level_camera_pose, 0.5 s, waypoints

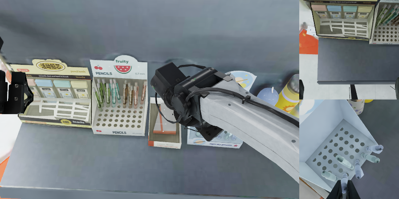R 155 553 320, 45 80 39, 57 8 -82, 8. L -272 382 265, 1 87 49, 100 -1 -1, 98. Camera 706, 0 83 56, 100 0 0
R539638330545580539557508418008 L432595316501587549600499499098

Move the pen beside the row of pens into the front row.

R539643331547580536556504418000
